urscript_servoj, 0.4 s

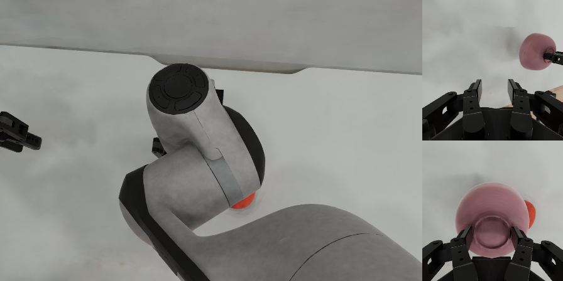R joints -20 -6 59 -141 4 139 -9, 380 43 185, 5 -2 -100, -1 -100 2, 54. L joints 29 -20 -1 -144 -28 107 -4, 362 327 275, 0 -50 -87, -1 -87 50, 38. Camera 146 -3 951, 34 3 -94, 8 -100 0
servoj([-0.3556, -0.1034, 1.0324, -2.4552, 0.0664, 2.4230, -0.1504]) # right
rq_move(92) # right
servoj([0.5033, -0.3491, -0.0137, -2.5163, -0.4827, 1.8675, -0.0778]) # left
rq_move(140) # left

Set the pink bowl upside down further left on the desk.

servoj([-0.2771, 0.2264, 1.0421, -2.2865, -0.2874, 2.3826, 0.1804]) # right
rq_move(203) # right
rq_move(139) # left
